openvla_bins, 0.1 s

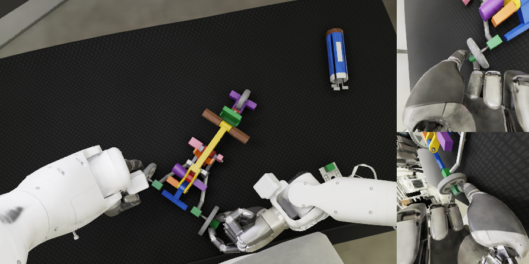R 38 212 876, -84 -11 54, 47 -66 59, 17, tips -41 -84 194, -39 -110 195, -20 -77 100, 0 -78 94, 18 -84 82. L -140 96 905, 58 -21 78, -36 80 48, 15, tips -41 85 191, -41 109 192, -22 77 101, -3 78 96, 16 84 85. Camera 940, 0 -26 -97

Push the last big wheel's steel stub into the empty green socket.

127 127 128 128 128 128 0 128 128 128 128 128 128 128 128 128 128 128 128 128 128 128 129 129 128 128 128 128 0 128 128 128 128 128 128 128 128 128 128 128 128 128 128 128
